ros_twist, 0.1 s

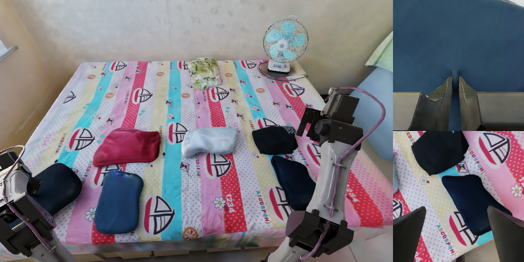R 392 -499 356, 69 -39 -61, -49 -87 -1, 86. L 362 655 100, 16 57 -81, 94 -34 -5, 9. Camera -58 -37 894, 68 -4 -73, -7 -100 -1

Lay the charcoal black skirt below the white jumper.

right_twist: {linear: {x: 0.000, y: 0.000, z: 0.000}, angular: {x: 0.00, y: 0.00, z: 0.00}}
right_gripper: {position: 0.087}
left_twist: {linear: {x: -0.018, y: -0.207, z: 0.201}, angular: {x: -0.02, y: 0.03, z: -0.57}}
left_gripper: {position: 0.000}
